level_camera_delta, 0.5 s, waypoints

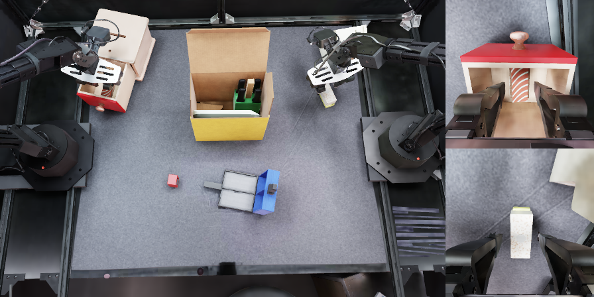R 291 967 470, 0 100 2, 93 0 36, 49. L -345 942 468, 3 99 11, -97 1 22, 39. Camera 1010, -1 96 29, 100 1 0

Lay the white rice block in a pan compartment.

R504510496498500498501 L500500500500500500501
